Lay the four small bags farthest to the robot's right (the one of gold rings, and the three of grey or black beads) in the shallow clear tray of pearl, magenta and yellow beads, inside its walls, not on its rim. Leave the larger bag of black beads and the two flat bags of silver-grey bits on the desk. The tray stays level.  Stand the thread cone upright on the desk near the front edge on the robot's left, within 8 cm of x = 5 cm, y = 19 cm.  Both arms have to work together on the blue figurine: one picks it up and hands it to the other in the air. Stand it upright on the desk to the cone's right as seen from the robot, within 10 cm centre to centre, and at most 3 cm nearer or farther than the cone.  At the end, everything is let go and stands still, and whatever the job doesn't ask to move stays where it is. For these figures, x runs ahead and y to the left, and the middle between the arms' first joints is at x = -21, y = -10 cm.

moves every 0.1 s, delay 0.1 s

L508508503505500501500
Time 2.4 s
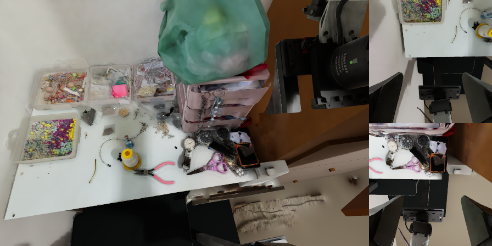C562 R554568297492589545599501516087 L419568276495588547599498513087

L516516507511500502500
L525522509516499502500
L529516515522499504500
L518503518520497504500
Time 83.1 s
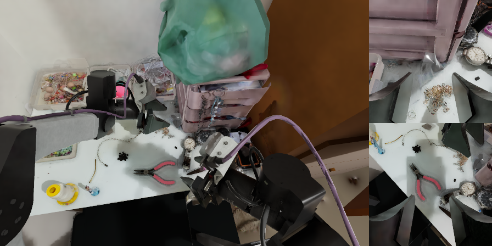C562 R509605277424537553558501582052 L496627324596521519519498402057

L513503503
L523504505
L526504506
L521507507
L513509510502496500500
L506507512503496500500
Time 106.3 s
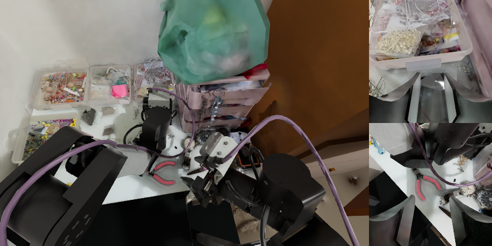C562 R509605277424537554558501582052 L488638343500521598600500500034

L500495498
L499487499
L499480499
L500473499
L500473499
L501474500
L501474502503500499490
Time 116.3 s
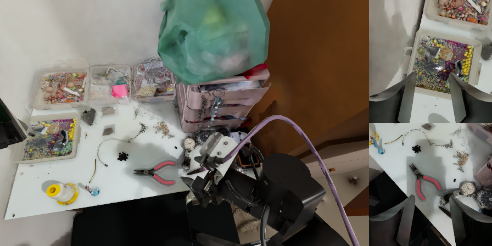C562 R509605277424537554558501582052 L400610302473560575594500535049

hold
hold
hold
hold
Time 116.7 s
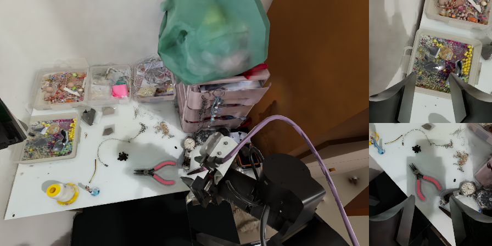C562 R509605277424537554558501582052 L400610302473561575594500535049

hold
hold
hold
hold
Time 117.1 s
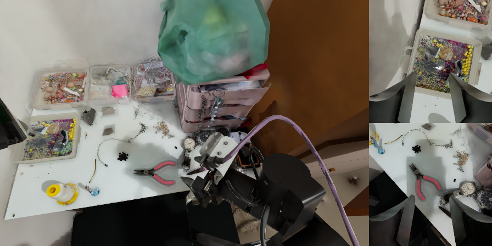C562 R509605277424537554558501582052 L400610302473561575594500535049

hold
hold
hold
hold
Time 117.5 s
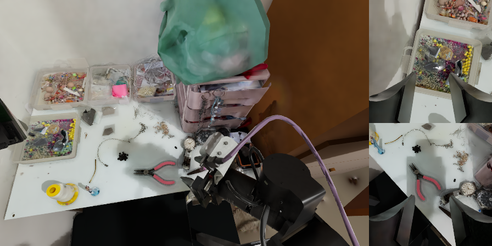C562 R509605277424537554558501582052 L400610302473561575594500535049

done
